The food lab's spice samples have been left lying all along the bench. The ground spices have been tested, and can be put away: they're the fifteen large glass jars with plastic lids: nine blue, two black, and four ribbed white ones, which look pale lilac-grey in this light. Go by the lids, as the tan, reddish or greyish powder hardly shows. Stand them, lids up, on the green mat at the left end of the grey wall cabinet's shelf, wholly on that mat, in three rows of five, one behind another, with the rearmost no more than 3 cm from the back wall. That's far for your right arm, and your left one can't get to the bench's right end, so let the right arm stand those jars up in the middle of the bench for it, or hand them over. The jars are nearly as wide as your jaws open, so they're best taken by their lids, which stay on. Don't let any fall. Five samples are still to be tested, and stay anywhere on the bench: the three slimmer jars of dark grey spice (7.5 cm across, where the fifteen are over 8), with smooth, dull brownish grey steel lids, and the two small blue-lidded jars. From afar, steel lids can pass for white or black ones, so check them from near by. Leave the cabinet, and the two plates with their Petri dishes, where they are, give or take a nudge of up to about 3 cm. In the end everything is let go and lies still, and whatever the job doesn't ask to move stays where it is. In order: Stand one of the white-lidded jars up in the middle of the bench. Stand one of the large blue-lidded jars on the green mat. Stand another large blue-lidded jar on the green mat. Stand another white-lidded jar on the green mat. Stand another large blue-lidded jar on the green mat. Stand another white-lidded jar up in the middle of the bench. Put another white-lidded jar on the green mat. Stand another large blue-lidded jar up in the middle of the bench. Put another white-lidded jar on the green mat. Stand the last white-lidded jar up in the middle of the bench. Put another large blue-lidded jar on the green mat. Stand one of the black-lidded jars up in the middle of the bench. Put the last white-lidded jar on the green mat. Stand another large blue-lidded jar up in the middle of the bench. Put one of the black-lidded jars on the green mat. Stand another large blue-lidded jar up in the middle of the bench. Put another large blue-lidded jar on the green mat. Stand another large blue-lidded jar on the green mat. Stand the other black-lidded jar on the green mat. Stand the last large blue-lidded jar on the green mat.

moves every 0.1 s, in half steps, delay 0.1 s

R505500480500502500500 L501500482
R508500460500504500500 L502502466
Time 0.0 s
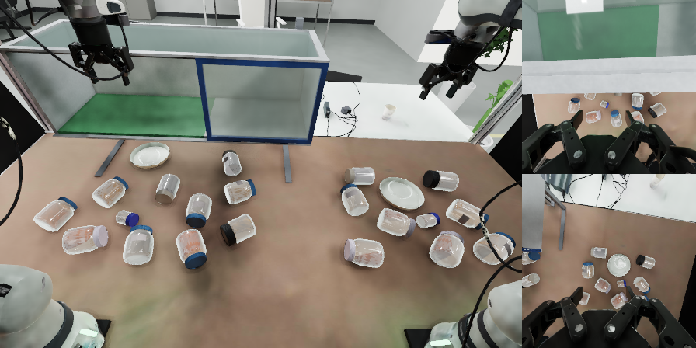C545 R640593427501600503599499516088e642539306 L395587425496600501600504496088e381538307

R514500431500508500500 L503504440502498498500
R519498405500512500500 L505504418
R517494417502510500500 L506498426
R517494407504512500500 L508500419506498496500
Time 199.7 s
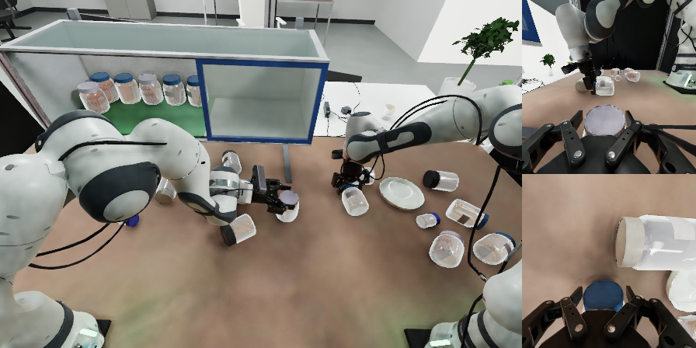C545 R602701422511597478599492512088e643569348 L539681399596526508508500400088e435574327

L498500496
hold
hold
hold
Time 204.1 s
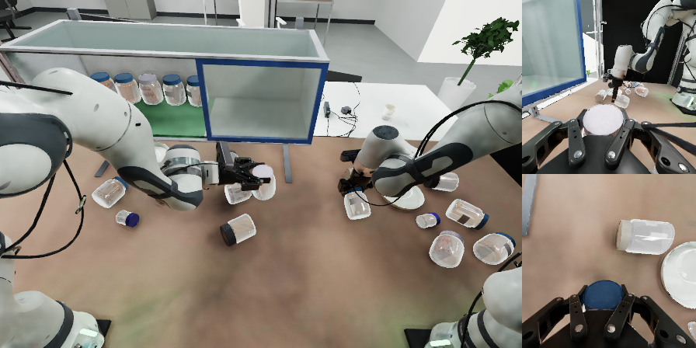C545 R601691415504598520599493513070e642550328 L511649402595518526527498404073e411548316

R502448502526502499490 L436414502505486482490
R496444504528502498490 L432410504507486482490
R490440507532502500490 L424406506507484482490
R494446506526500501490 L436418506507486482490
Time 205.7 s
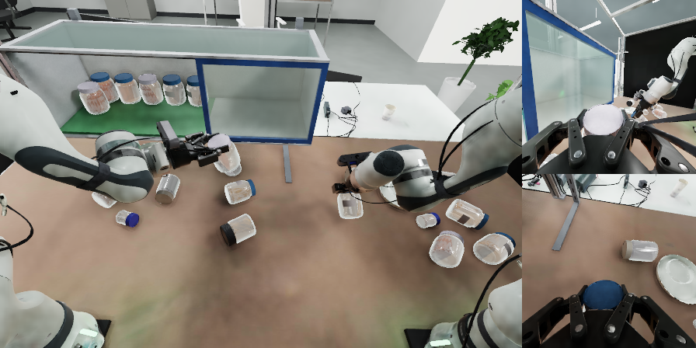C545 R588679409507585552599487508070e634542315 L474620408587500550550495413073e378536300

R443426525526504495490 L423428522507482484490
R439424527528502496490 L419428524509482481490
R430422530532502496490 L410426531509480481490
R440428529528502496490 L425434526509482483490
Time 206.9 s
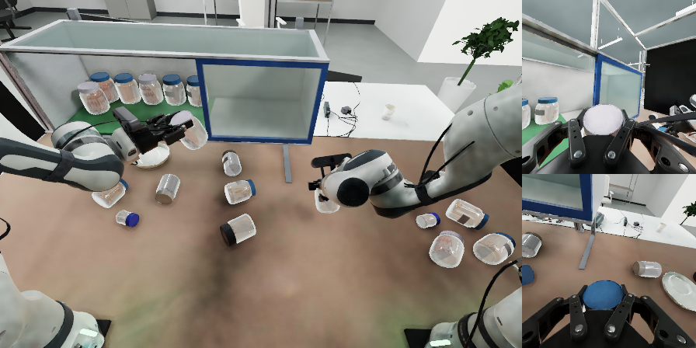C545 R564665407510565576598482503070e626541309 L445607422572489568568492427073e369536292

R412454511537496512490 L437446590502476496490e521498509
R416462511535496512490 L449456591500478500490
R420472510531496512490 L466470602494478504490
R425478512527496513490 L480484613490478509490
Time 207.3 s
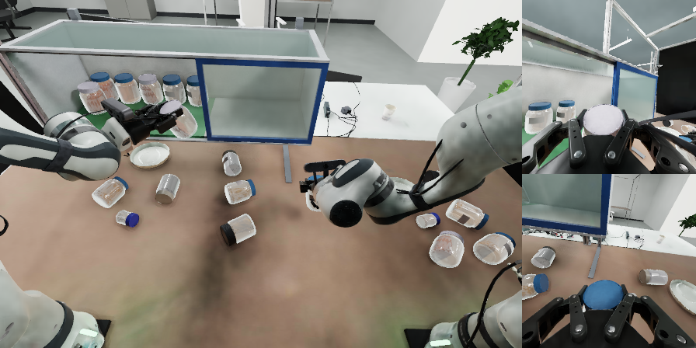C545 R555661405505553585599486503070e623542309 L436603431564490576576493435073e370536292

R427482514527496513490 L491494623489478511490
R441482519521496511490 L500494600492484508490
R439486517521496511490 L506500604491486511490
R435486518523496513490 L510506610489484513490
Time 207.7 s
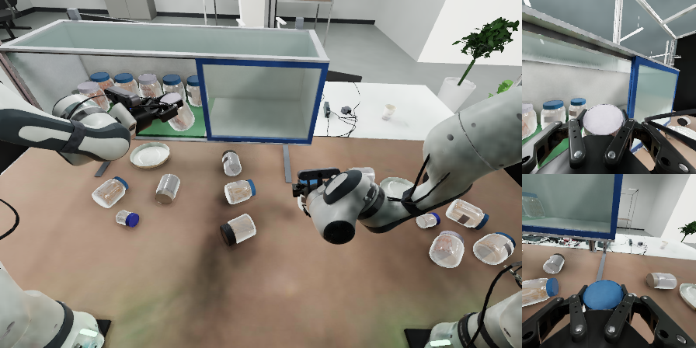C545 R548662404501544590599490504070e619544311 L434604444557502582582495443073e376536298

R429488514525494515490 L511506620485482515490
R435490514521496513490 L512498604488486509490
R439496513519496511490 L516500607488486509490
R441500515519496511490 L516504611488484509490
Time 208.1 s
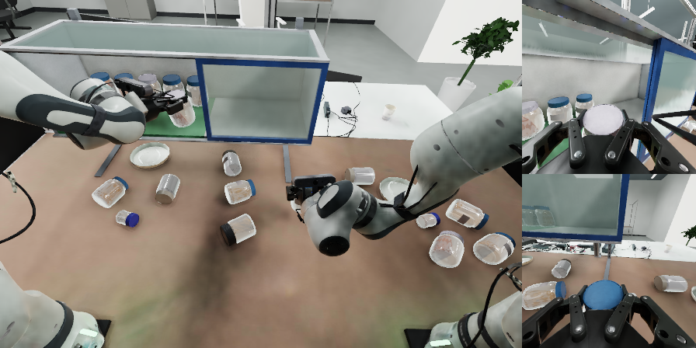C545 R543663403497537593600494506070e616547314 L434606454552511585586497448073e381537305

R441502515521496511490 L517508619487482511490
R445512515519498511490 L519508621488484509490
R451518515517498509490 L520508617490488507490
R457520516513500509490 L520506605492490504490
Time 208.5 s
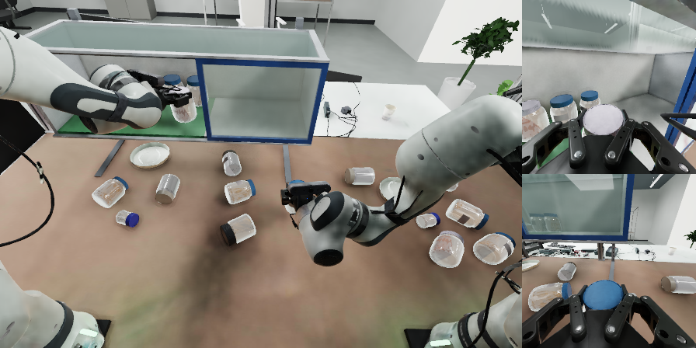C545 R537667402494529595600497508070e611551319 L435610468544522587590500455073e389541315

R463516518512500507490 L517504591494492502490
R467506520510500505490 L514498571498494502490
R471502522508500506490 L511494561
R475500521508500504490 L509492554
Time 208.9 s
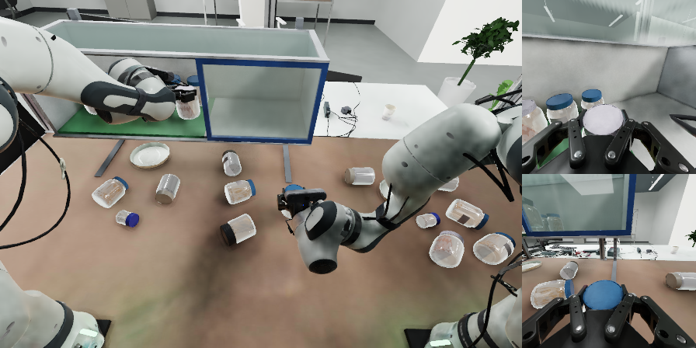C545 R536670401493528596600498508070e609554322 L436612475541525588591500458073e394544321

R477500521508500504490 L507490550502498500490
R479500521508500504490 L503490548
R479502519508500504490 L501490548
R479502519508500504490 L501490548
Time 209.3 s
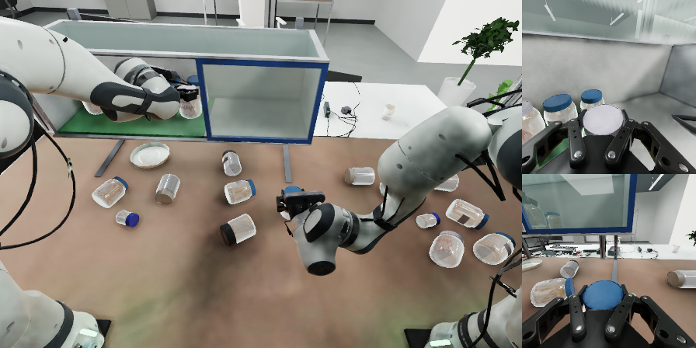C545 R535673401493528596600499508070e608555324 L437613478540526588591500459073e396546324

R479500521508500504490 L501490548502500500490
R479496521508500504490e491522525 L502490544e529522524
R479492521508500504490e493520522 L502490538e527518521
R481490521508502504490 L504488532
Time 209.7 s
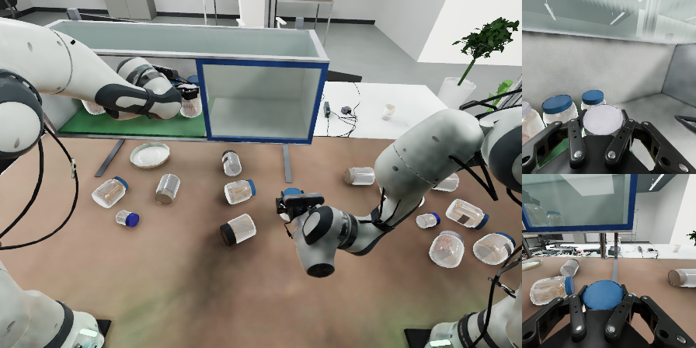C545 R535674401492527596600499508070e607557325 L436613481539526588591499460073e397547326

R483488521506502504490 L509486526
R483486521506502504490 L511484523
R483486521506500504490 L511482523
R487488519 L509486522
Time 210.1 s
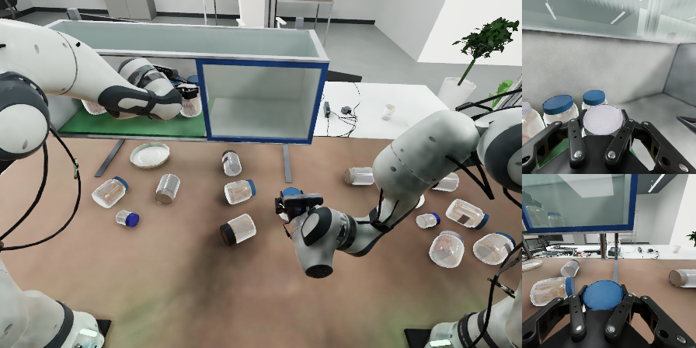C545 R534673402492525596600499508070e607558326 L436613482539526588591499459073e399548327

R493496512 L507492516
R496500506 L505498510
hold
hold
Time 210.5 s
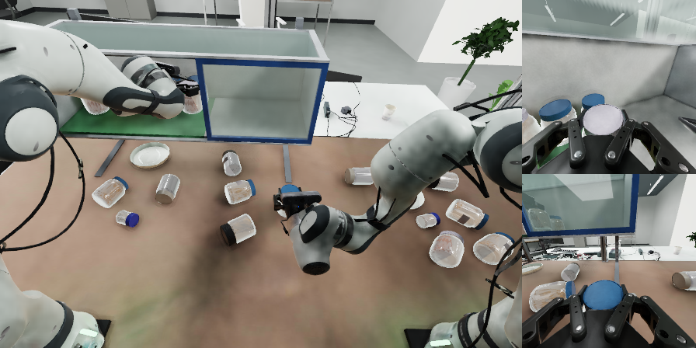C545 R533673404492524597600500508070e606559327 L438612484539525588591500459073e400549328

hold
L498496496
L498498496
L498498496
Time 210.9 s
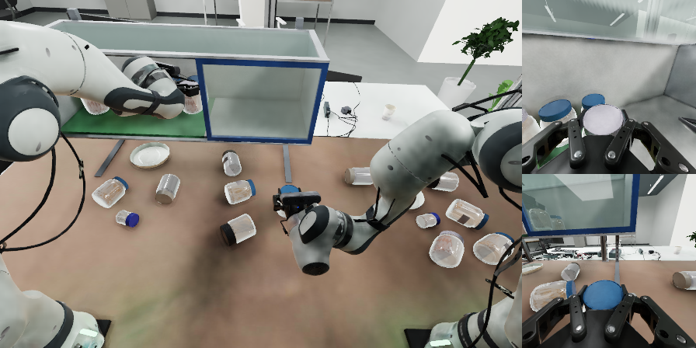C545 R532673404492524597600500508070e606559327 L437612485540525588591500459073e400550328

L500498496
L500500496
L498500494
L498500494
L498500494
L498500494
L498500494
L498500496
L498498496
L498496496
L498496496
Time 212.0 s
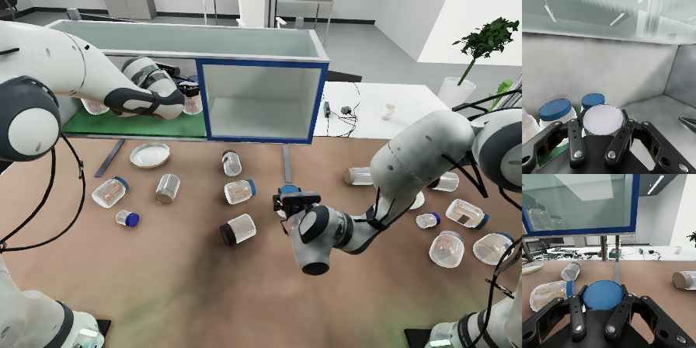C545 R532673404492524597600500508070e606559327 L437612484540525588591500459073e400549328

L500496498
L500496498
hold
hold
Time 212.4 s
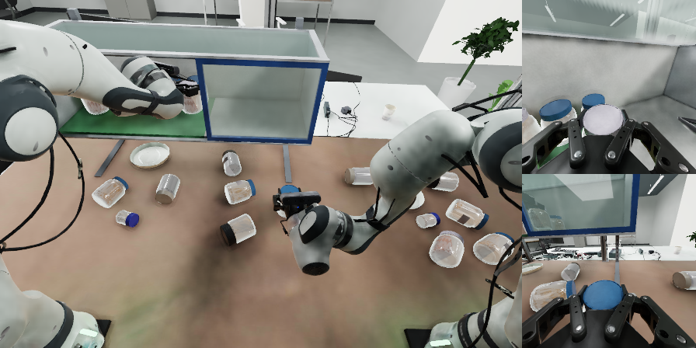C545 R532673404492524597600500508070e606559327 L437611484540525588591500459073e400549328

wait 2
R502502500 L501504512
R502504500498500498490 L501506522
R502516500 L502516528
R502524500 L502526530
R502526500 L504526530498498502490
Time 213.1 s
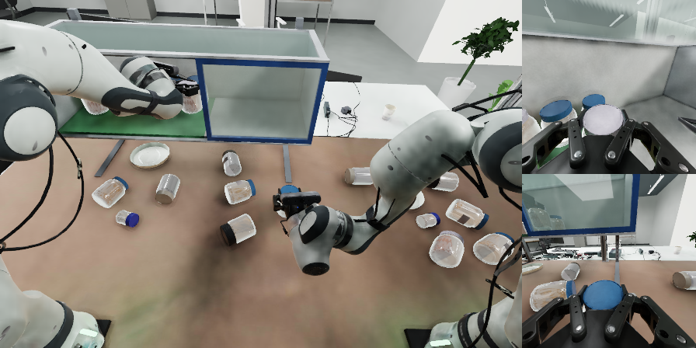C545 R533673404492524597600500508070e606559328 L437612484540524588591500458073e400549328

R500532500e500522528 L504530528
R496536502e500528532 L505530526
R496540502 L505526526
R498540502 L505524526
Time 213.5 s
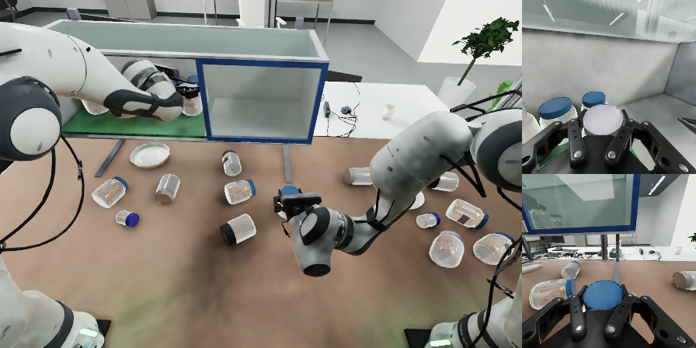C545 R533675404491524597600499509070e606560329 L437615485540526588591500458073e400550329

R496540504 L503524526
R494538504 L503524524
R492534504e504534538 L501522524
R492528506496504504490e504530536 L501518524
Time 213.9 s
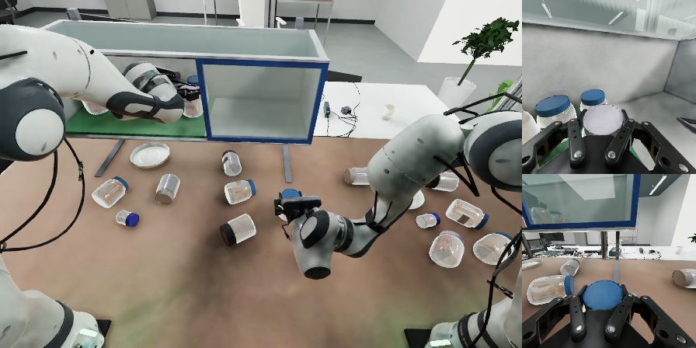C545 R534678403491524597600498509070e606562331 L437617485541526588591500458073e401551330

R492526506496504504490 L499514524
R494522508496504502490 L499512524
R492520508 L499510524
R490518507 L499510522
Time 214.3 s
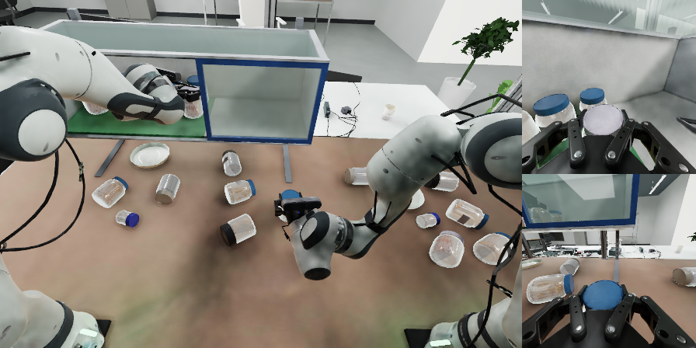C545 R534679403492524597600499509070e606563333 L437618485541526587591501458073e401551330

R492518506 L499508522
R494514504 L499506518
R498512502 L499502514
R500512500 L498502506
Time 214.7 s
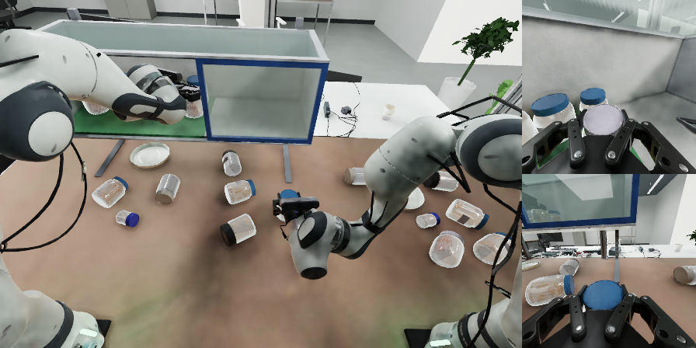C545 R532680404493524597600500508070e606565334 L438618488540525588591500459073e402553332

R502512498
R504512496 L496502496
R504512496 L496502494
R504512496 L496502494
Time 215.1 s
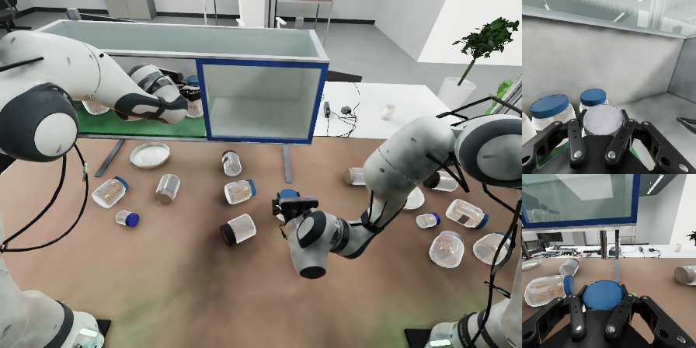C545 R532680405493524597600500508070e606565334 L438618489540525588591500459073e403553332

R504510496 L498502494
R504510496 L498502494
R504510496 L498502494
R504510496 L498502494
R504510496 L498502494
R504510496 L498502494
R504510496 L498502494
R504510496 L500502494
R504510496 L500502494
R504510496496500500518 L500502494498500500515
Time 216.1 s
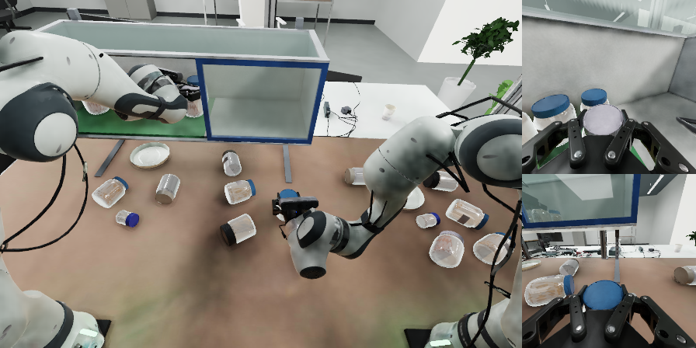C545 R532680405493524597600500508070e606565335 L437618489539525588591501459073e403553332

R504510496496500500518 L502502494498500500515
R504510496496500500518 L502502496498500498515
R502502500500500500506 L504500496500502498507
R498488502 L506500496
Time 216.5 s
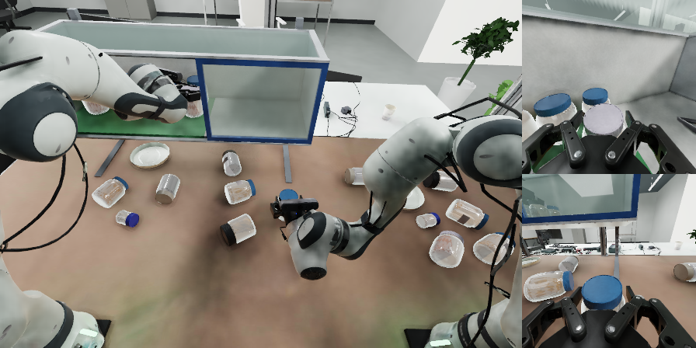C545 R533684404493527596600499508088e606566335 L437619488538526589592501460087e403553332

R496482504 L506500496
R496480504 L506500496
R496480504 L506500498
R498482502 L504498500
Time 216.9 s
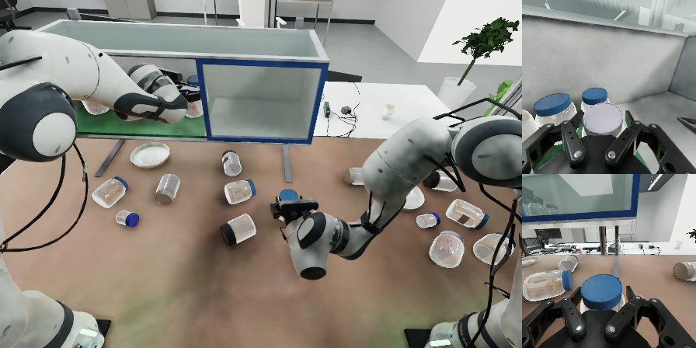C545 R533683404493526596600500507088e606566336 L437619488539526588592501460087e403553332

R500484500
R500488498
R501482490 L498498492
R503478482 L493498486
